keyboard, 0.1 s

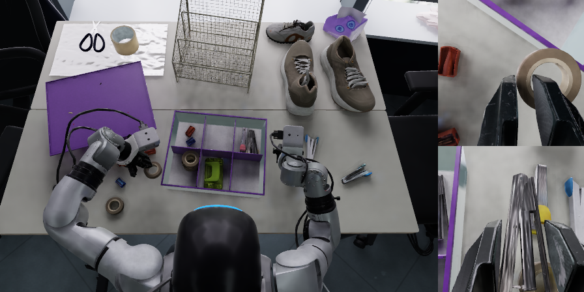R 205 768 346, 14 70 70, 99 -7 -12, 30. L -185 767 295, 40 91 6, 43 -13 -89, 10. Camera 851, 1 91 41, 100 -1 0

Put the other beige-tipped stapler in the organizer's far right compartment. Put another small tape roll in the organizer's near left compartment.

R> a6 w3 k1 q1 x30 L> d6 s1 e1 x10
